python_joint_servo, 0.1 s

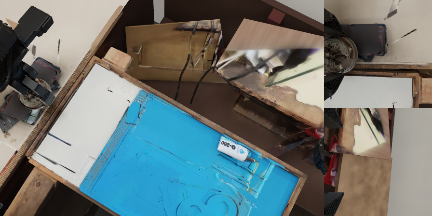R joints 14 -8 0 -126 -6 53 5, 472 -219 107, 80 13 -59, 16 -99 0, 108. L joints 5 97 -32 -113 116 43 29, 225 443 70, 1 1 -100, 2 -100 -1, 73. Camera 141 54 878, 24 14 -96, 51 -86 0
right.servo_j([0.238, -0.144, 0.004, -2.197, -0.112, 0.930, 0.081])
right.gripper.move(0.108)
left.servo_j([0.079, 1.692, -0.557, -1.977, 2.023, 0.755, 0.499])
left.gripper.move(0.073)

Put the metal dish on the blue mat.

left.servo_j([0.094, 1.701, -0.611, -2.148, 2.094, 0.632, 0.640])
left.gripper.move(0.032)
